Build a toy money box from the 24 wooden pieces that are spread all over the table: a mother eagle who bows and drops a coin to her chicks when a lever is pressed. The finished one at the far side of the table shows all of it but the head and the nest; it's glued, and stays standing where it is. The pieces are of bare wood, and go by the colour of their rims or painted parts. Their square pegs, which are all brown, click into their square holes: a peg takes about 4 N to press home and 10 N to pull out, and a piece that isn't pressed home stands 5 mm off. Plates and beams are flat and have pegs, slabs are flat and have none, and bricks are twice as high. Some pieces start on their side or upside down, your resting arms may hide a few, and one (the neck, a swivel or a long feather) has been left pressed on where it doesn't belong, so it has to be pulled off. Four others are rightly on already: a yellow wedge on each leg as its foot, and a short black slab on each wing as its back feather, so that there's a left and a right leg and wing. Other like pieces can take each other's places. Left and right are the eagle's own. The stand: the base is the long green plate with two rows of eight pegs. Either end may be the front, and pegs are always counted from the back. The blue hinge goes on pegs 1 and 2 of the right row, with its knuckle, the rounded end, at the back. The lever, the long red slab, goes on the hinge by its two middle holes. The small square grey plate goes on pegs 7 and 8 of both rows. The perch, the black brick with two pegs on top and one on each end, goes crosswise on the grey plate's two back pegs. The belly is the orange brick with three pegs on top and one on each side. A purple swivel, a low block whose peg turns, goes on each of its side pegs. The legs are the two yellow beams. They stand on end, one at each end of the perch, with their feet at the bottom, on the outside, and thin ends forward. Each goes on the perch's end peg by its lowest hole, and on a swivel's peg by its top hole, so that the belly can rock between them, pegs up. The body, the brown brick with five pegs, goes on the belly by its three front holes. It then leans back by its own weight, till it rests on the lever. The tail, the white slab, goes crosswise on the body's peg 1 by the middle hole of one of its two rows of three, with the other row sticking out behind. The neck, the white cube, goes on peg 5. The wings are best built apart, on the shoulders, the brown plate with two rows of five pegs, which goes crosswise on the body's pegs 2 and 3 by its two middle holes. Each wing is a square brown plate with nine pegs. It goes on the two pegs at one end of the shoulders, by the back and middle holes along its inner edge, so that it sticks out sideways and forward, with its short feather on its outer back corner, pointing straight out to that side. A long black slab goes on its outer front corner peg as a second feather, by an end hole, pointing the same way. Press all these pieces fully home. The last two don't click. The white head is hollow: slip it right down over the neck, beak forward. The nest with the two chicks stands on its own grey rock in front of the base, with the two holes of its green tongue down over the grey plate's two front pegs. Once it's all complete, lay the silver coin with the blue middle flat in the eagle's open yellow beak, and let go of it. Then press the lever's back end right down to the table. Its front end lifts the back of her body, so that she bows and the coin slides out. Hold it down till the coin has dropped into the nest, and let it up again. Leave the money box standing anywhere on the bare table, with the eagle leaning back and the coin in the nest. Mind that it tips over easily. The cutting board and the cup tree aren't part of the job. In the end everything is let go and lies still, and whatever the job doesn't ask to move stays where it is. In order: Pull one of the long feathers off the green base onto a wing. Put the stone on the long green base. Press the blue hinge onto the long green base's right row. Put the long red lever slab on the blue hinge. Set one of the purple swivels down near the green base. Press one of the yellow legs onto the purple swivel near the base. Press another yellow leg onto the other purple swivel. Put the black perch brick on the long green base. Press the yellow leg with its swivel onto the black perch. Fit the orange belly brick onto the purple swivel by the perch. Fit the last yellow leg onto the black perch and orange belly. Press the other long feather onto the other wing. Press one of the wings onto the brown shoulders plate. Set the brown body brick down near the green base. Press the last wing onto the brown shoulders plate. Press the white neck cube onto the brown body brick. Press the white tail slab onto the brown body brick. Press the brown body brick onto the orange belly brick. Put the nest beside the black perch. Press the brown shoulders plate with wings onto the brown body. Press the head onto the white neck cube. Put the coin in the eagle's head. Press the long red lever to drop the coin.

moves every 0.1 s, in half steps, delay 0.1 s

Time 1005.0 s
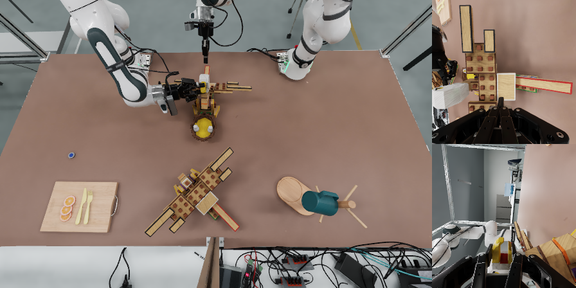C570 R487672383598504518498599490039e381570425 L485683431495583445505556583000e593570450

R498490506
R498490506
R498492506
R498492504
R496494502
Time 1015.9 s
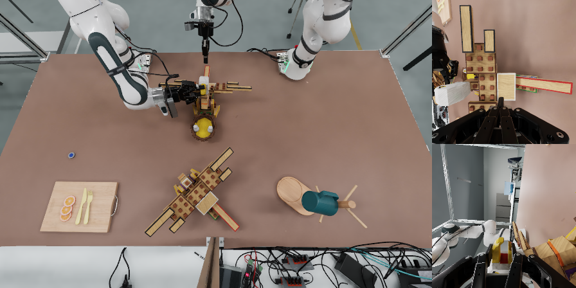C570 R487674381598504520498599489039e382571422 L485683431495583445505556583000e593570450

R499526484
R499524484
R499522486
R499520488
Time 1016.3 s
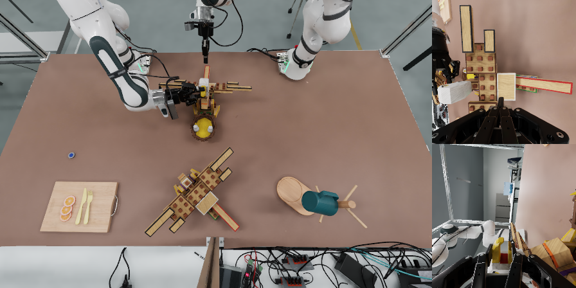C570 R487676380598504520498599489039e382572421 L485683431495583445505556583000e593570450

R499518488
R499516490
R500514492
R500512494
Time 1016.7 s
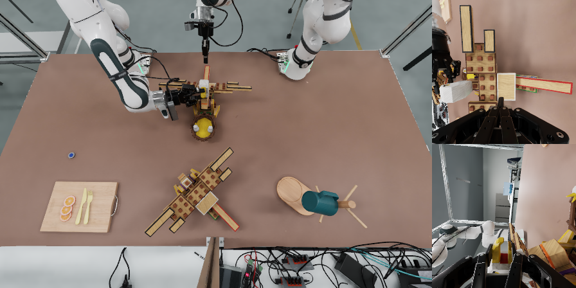C570 R487677379598504520498599489039e383573419 L485683431495583445505556583000e593570450

R500510494
R500510494
R500510494
R500510494
R498510494
R498510494
R498510494
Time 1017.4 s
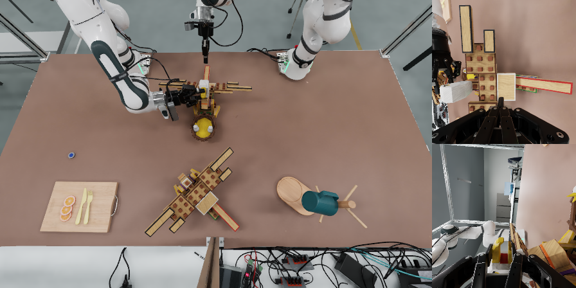C570 R487677379598503520499599490039e383574418 L485683431495583445505556583000e593570450

R500510494
R500510494
R500510494
R500508496
R500506498
R500504500
R500502500
R500502500498500502514
R500502500498500502512
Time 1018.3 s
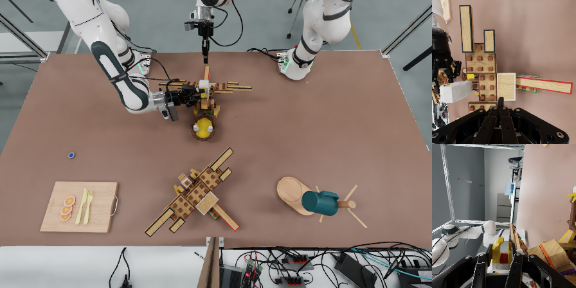C570 R487677379598503520499600490039e383574418 L485683431495583445505556583000e593570450

R500502500498500502512
R500502500500500502507
hold
hold
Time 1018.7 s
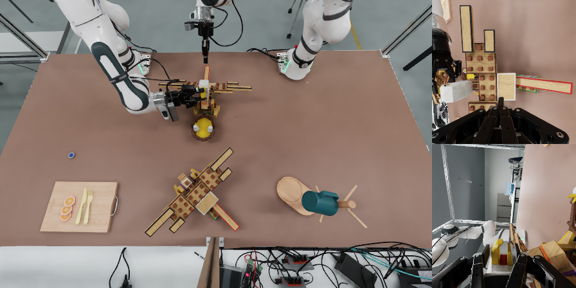C570 R487677379598503520499599490052e383574417 L485683431495583445505556583000e593570450

hold
R500498504
R500498504
R500496504
R500496504
R496496504
R490496501
R478496499
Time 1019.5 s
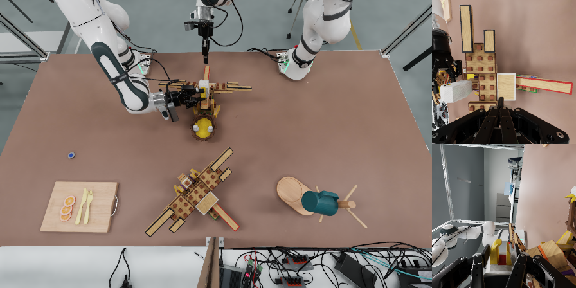C570 R487678379598503520499599490051e383574417 L485683431495583445505556583000e593570450

R468494496
R454492492
R448488493
R448488495
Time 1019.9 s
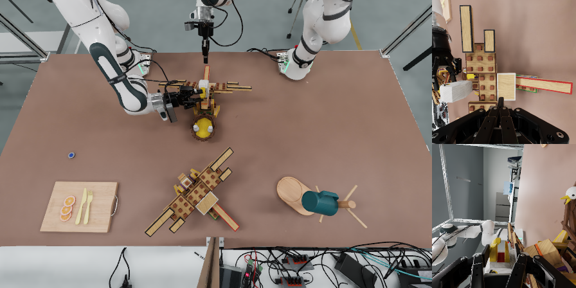C570 R484679378598504521498599489051e382574417 L485683431495583445505556583000e593570450

R452488500
R458484506
R466480508
R467478510
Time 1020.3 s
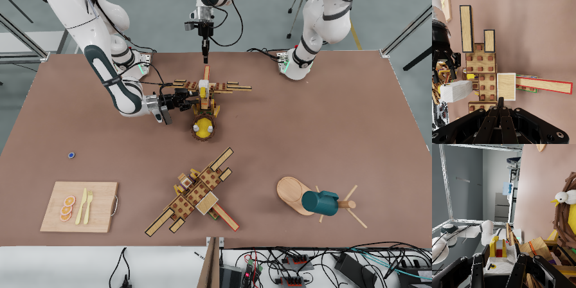C570 R479680375598505520497599489051e380574416 L485683431495583445505556583000e593570450

R467478510
R467476510
R471476511
R477476511
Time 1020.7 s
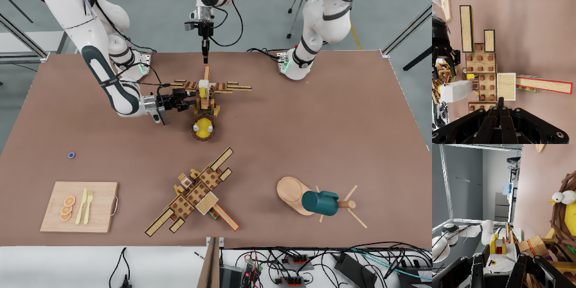C570 R476680375598505521497599489051e380574416 L485683431495583445505556583000e593570450

R481478513
R485478513
R485478513
R487480511
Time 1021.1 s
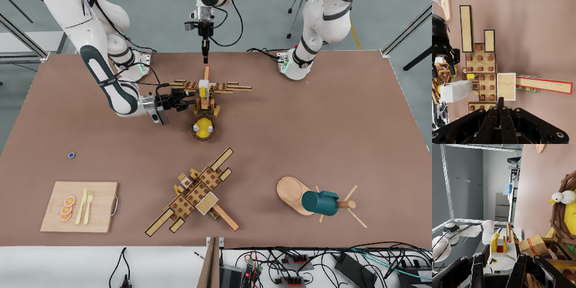C570 R475679375598505521498599489051e379574416 L485683431495583445505556583000e593570450

R490486507
R494492504
hold
hold
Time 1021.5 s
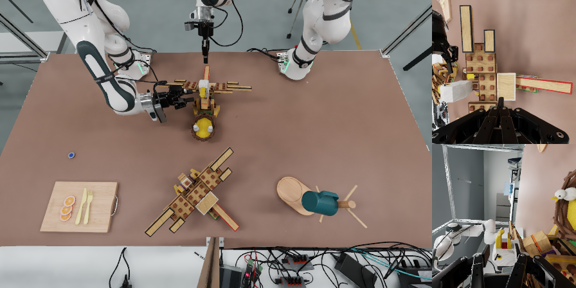C570 R473677377598504520498599490051e378572419 L485683431495583445505556583000e593570450

R502504498
R504504496
R504504496
R504504496
R504504496
R504504496
R504504496
R504504496
R504504496
R504504496
R504504496
R504504496
R504504496
R502504498
R502504498
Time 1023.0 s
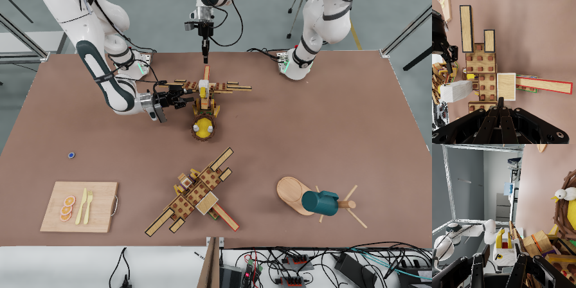C570 R473677377598504520498599490051e378572419 L485683431495583445505556583000e593570450

hold
hold
hold
hold
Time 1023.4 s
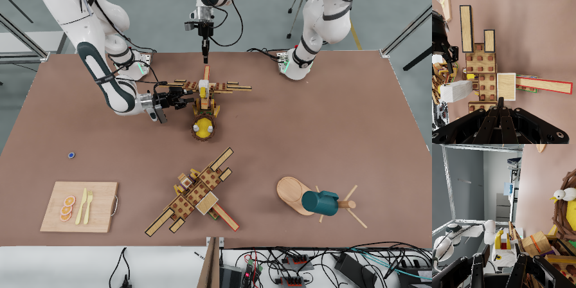C570 R473677376598504520498600490051e378572419 L485683431495583445505556583000e593570450

hold
R476492495496500504513 L499516520510500499500
R452486490492500506513 L498530540522500497500
R425488480485500513513 L499546558532500496500
R403488471481500517500 L501556566538502494500
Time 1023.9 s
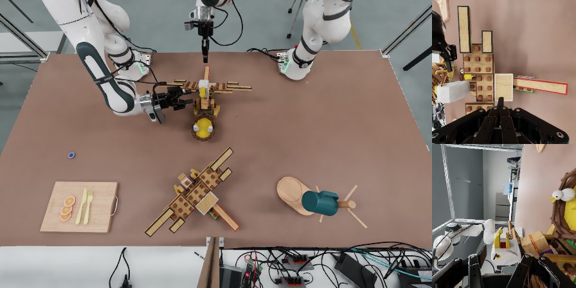C570 R472678376598504521498599490063e378572418 L485683432495584447504554584000e593570450

R393488470477500519500 L500562568538504492500
R393492470475500523500 L503564566538504492500
R395498475475500523500 L502564568538504492500
R399502479475500523500 L502562568538504494500
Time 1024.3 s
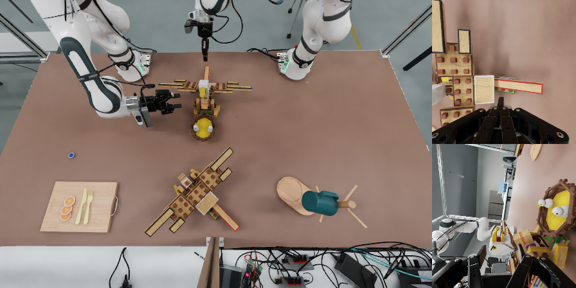C570 R459678370597513522491598482064e374571421 L484690441496592462504538592000e591571448

R421500488479500519500 L503550554530504494500
R421502488477500519500 L503550550530504494500
R417506488477498519500 L503554550532504494500
R407510483475498521500 L503560556536504494500
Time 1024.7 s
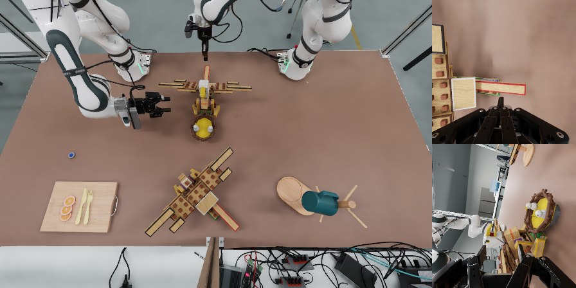C570 R445680366595525521481594472064e370568424 L484697450498597478504522597000e588573445

R421504486479498517500 L504552546530504496500
R419502480477498517500 L504554534526504495500
R417502480477496519500 L505554524524504495500
R409506475475496521500 L505556520524504495500
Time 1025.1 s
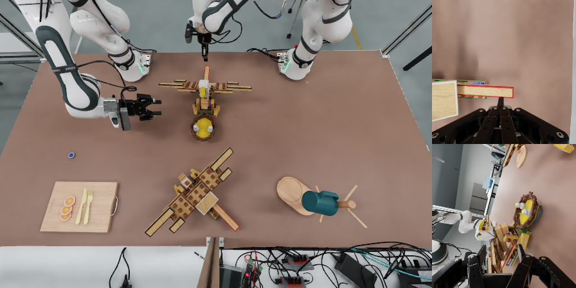C570 R435683363592533520475590466064e368568426 L484703455498599489504511599000e586575443

R425500480477496517500 L505548518520504497500
R421500478477496517500 L507536516514504497500
R417502478477494519500 L507522516510504499500
R407506475475494521500 L507512516508504498500
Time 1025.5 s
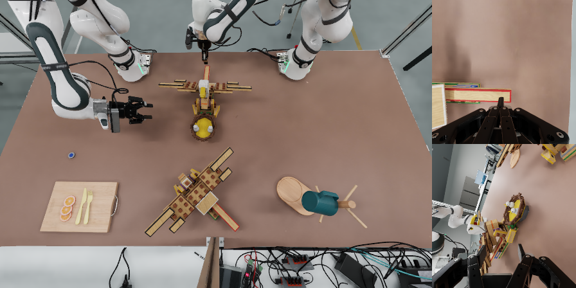C570 R422686359588544520468584456064e365567427 L484709456499600497504503600000e583578439

R425500480479496517500 L507506514506504498500
R423500478479494517500 L507506512506504498500
R419502480479492517500 L509506511506504498500
R409504475477492519500 L508506506504504498500
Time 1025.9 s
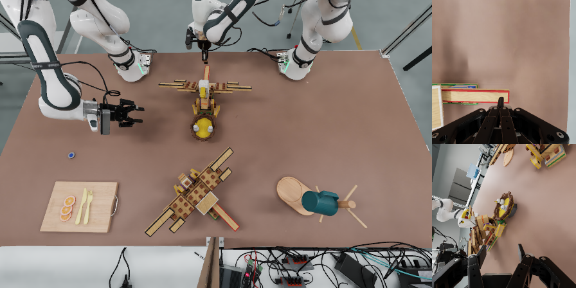C570 R410688355583553519462577449064e364567427 L484710457499600499505501600000e582578439

R425500478479494515500 L508506504
R421502478479494517500 L504504502
R419504478479490519500
R409506473479490521500
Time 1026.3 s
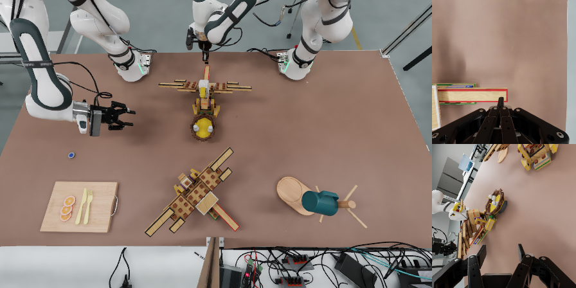C570 R399690352577561517458569441064e362567427 L485710457500600500506500600000e582578439

R427502478481492515500
R423504476481490515500
R417508476481488517500
R407512471481488521500
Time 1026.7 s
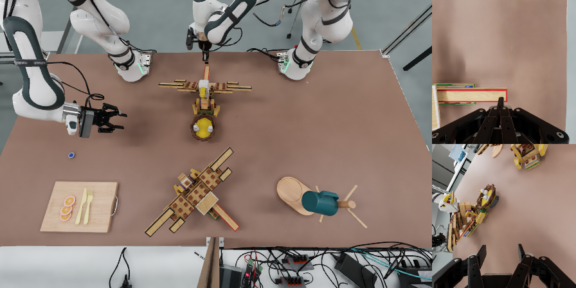C570 R389691349572568515455562435064e361567428 L485710458500600500506500600000e582578439

R423510474485490517500
R421512472485490517500
R417516470485488517500
R408520465483486519500
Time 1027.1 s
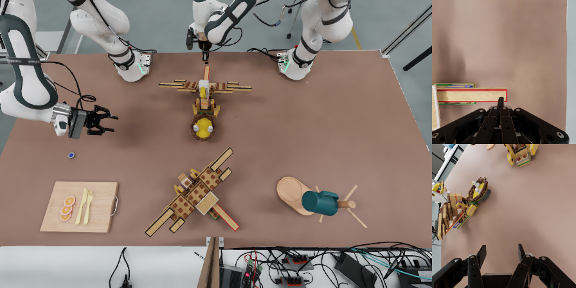C570 R376692345564576513453552429064e360567427 L485710458500600500506500600000e582578439

R423518472485488515500
R419518470487488517500
R415518470487486519500
R406518465485484521500
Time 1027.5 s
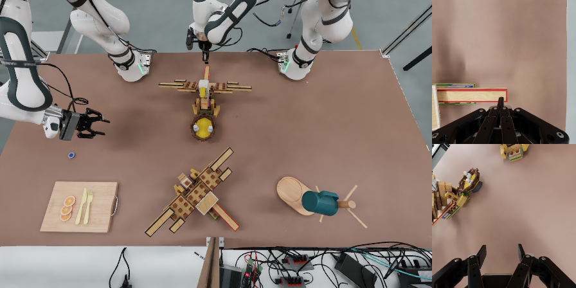C570 R365694341556582512453543423064e359568425 L485710458500600500506500600000e582578439

R423514470487486515500
R419516470487486515500
R413518469487486517500
R404520467487484521500
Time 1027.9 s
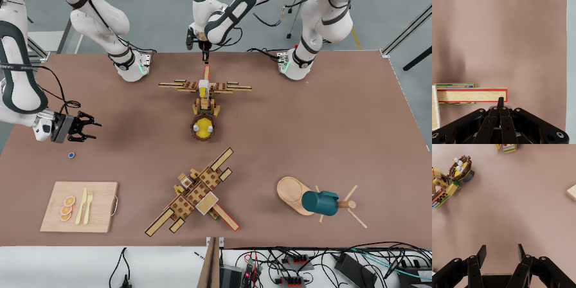C570 R353696337549587510454535418064e358569423 L485710458500600500506500600000e582578439

R421516472489486517500
R419518472489486517500
R415520470489484519500
R404522467489482521500
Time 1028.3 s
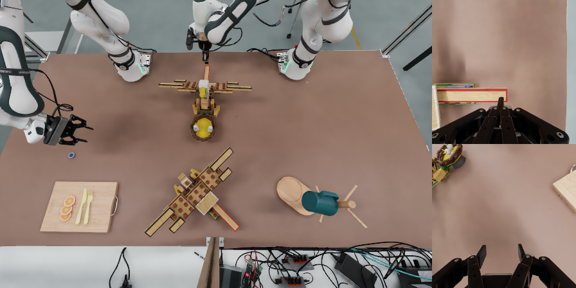C570 R342698333540591508457527414064e357571420 L485710458500600500506500600000e582578439

R421518472491486518500
R419518470491486518500
R413520469491484520500
R404522465489482523500
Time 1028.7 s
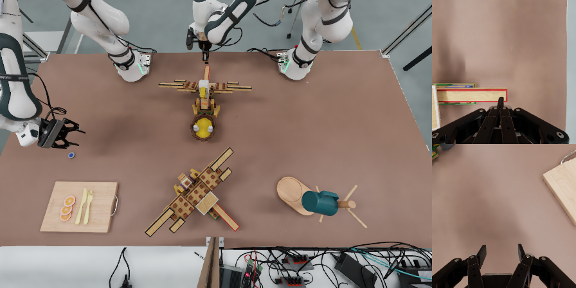C570 R332701330532594507460520411064e356572417 L485710458500600500506500600000e582578439

R419518472491484520500
R419522472493484520500
R415524472493484520500
R406528467491482522500e480524467
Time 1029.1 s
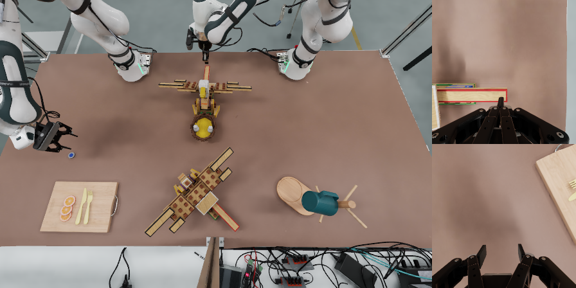C570 R319704326521598504465512407064e355575412 L485710458500600500506500600000e582578439

R419524472493484518500e479522473
R423530474493486518500
R429530472495486518500
R435530473495486518500
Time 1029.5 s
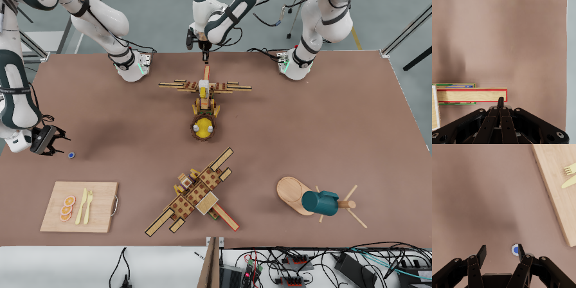C570 R308708323512599503470506405064e353578408 L485710458500600500506500600000e582578439

R443528475495486516500
R455522480495488512500
R463520484495490510500
R469518488498492508500
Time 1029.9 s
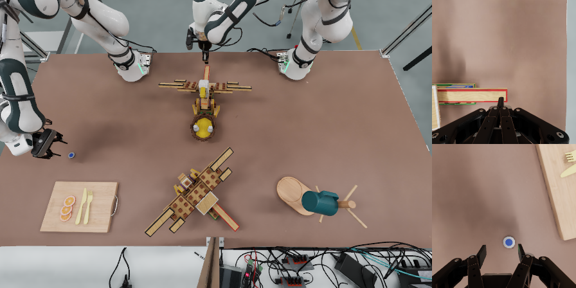C570 R302712320506600502474503403064e352581405 L484710458500600500506500600000e582578439

R474518491498492508500
R476516491498492506500
R478516491498494506500
R478516491498494506500
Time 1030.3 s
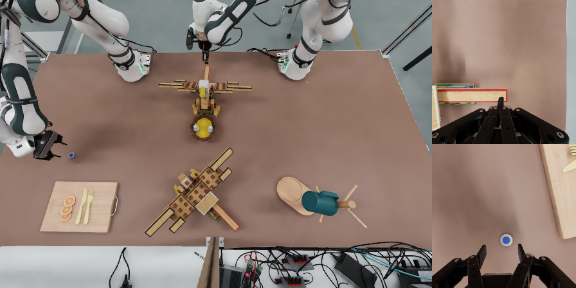C570 R299715319503600501476502403064e351583403 L484710458500600500506500600000e582578439

R478516491496494506500
R480512493498494506500
R484506495498494504500
R486502495
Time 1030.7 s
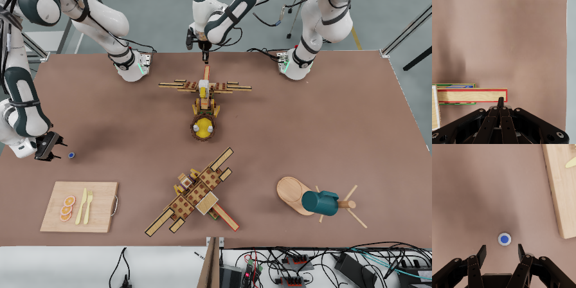C570 R298717318501600501477501403064e351584401 L484710458500600500506500600000e582578439

R488498493
R488498495
R488498495
R490498497
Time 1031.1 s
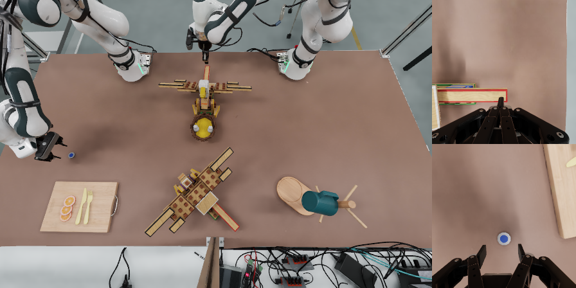C570 R297717318501600501478501402064e351585401 L484710458500600500506500600000e582578439

R494500498
hold
hold
hold
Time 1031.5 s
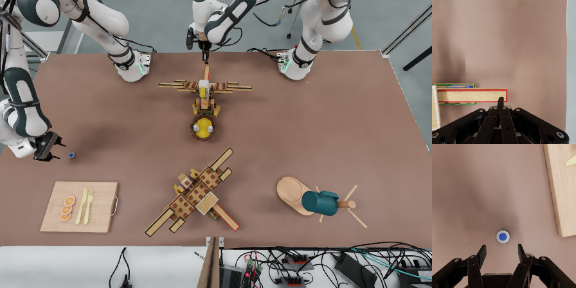C570 R296717318500600500480500402064e350585401 L484710458500600500506500600000e582578439

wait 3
R500526500
R500546500
R500550500
R500554500
R502548498
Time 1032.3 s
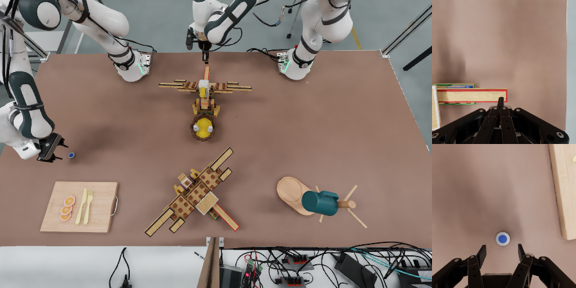C570 R296722318499600501480500402064e350587399 L484710458500600500506500600000e582578439

R502540496
R504530494
R504524494496504496500
R504520492496504496500
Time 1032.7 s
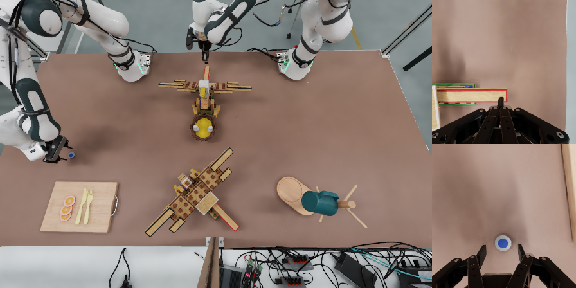C570 R295729319498600501481501402064e349590396 L484710458500600500506500600000e582578439

R506518492496504496500
R506516492496504496500
R508518492496504496500
R508518494496504496500
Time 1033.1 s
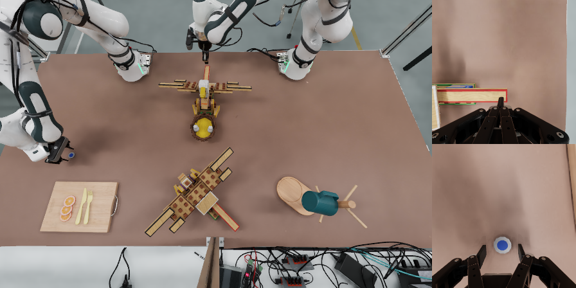C570 R295731319498600502481501402064e348592395 L484710458500600500506500600000e582578439

R508514494496504494500
R506508494496504494500
R506504492494504494500
R506500492494504494500
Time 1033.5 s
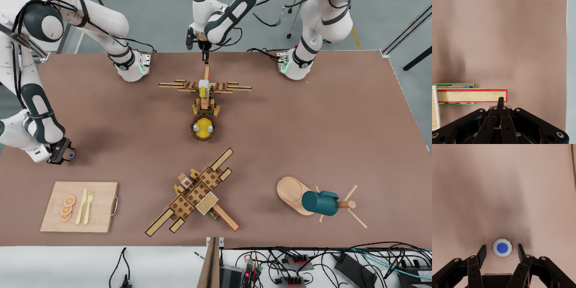C570 R295734319498600502481501402064e348593394 L484710458500600500506500600000e582578439

R508500494496504496500
R508500494496504496500
R506500496496504496500
R506500496
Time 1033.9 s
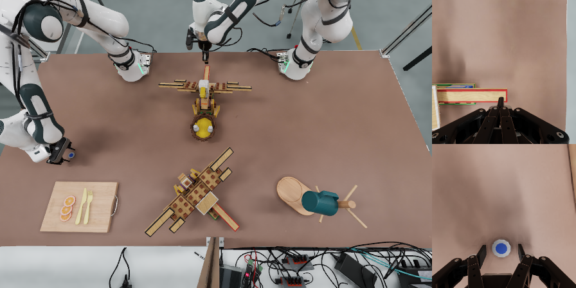C570 R295734318499600500480500402064e348593394 L484710458500600500506500600000e582578439

R504500498
R502500500
hold
R500500502500500500494
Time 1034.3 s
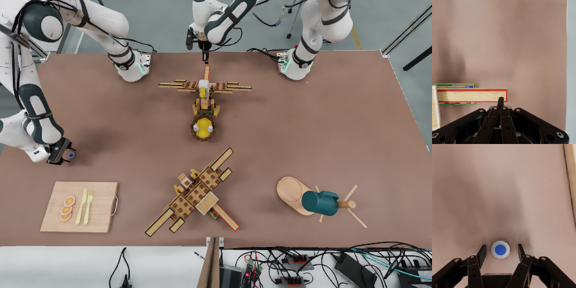C570 R296734318500600499479500402064e348593394 L484710458500600500506500600000e582578439

R500500502500500500494
R500500502500500500494
hold
hold
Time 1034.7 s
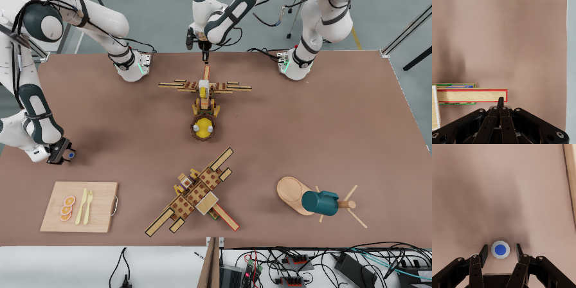C570 R296734317500600499479499402058e348593394 L484710458500600500506500600000e582578439

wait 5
R500500502500500500494
R500500502500500500494
R500500502500500500494
hold
hold
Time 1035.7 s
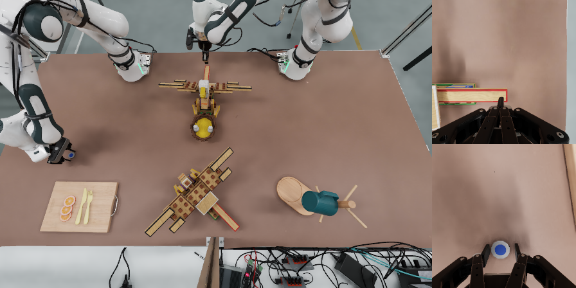C570 R296734318500600499479499402052e348593394 L484710458500600500506500600000e582578439

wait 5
R500498502500500500494
R500498500500500500494
R500498500500500500495
hold
hold
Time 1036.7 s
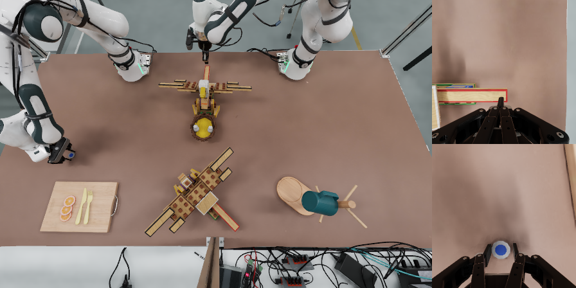C570 R296734318500600499479499402046e348593394 L484710458500600500506500600000e582578439

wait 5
R500498500500500500494
R500498500500500500494
R500498500500500500494
hold
hold
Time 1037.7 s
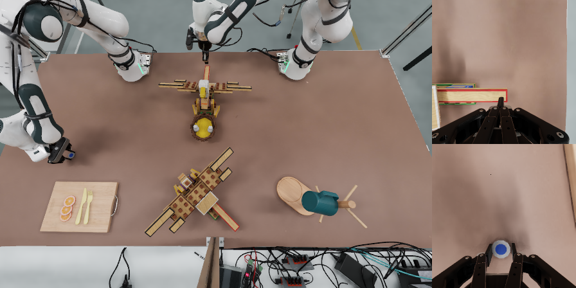C570 R296734318500600499479499402041e348593394 L484710458500600500506500600000e582578439

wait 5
R502500500502500500460
R502500500502500500460
R502500500502500500460
R502500502502500500465
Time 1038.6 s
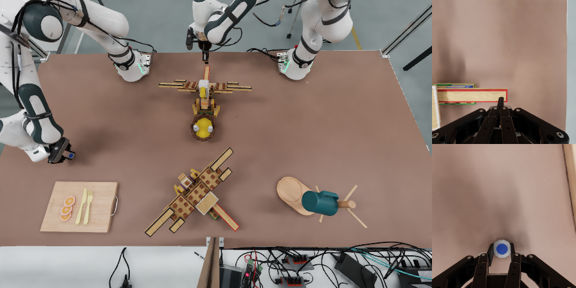C570 R296733318500600499479499402035e348593394 L484710458500600500506500600000e582578439

R502500502502500500465
R502500502502500500465
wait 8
R498494500
R498488500
R498474500
R498460498
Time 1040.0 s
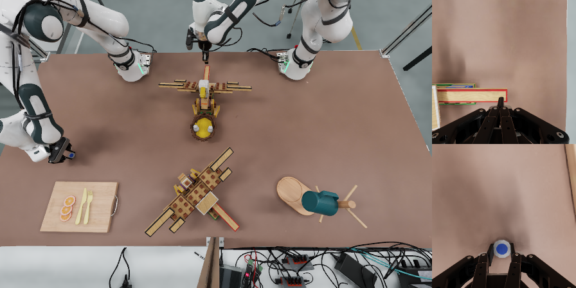C570 R296733318501600500479500402035e348593394 L484710458500600500506500600000e582578439

R512440499498498502490
R526424501498494502490
R552424509500488502490
R573428520502482500490
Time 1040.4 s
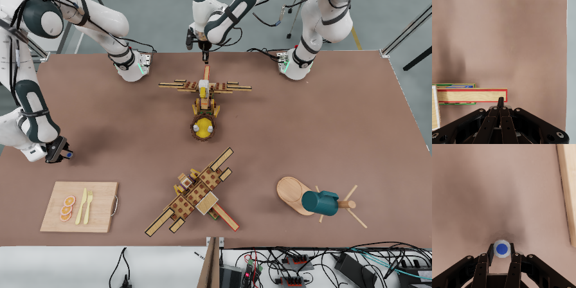C570 R298727317501600501481501402035e350590396 L484710458500600500506500600000e582578439

R589436529502478500490
R594446535502476500490
R596454537502476502490
R596458537502476502490
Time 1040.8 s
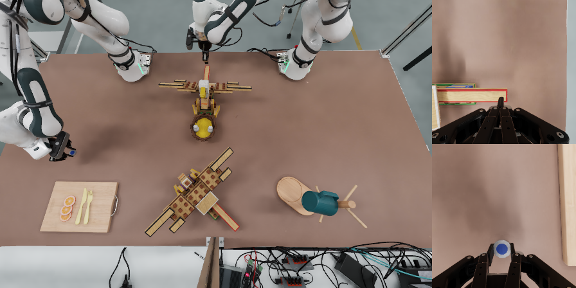C570 R310720318501600503492503400035e354583402 L484710458500600500506500600000e582578439

R574466532500482500490
R575468530500482500490
R575468528500480500490
R585466528500476500490
